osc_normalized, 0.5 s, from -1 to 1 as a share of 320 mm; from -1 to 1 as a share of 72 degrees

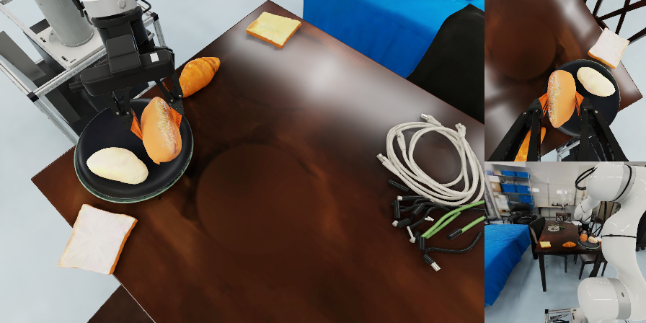R 712 -134 67, 37 -19 -91, -47 -88 0, 68. Camera 1087 -282 633, -31 33 -89, 74 68 0

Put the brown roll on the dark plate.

[-0.019, -0.006, -0.063, 0.000, -0.001, -0.028, -0.30]
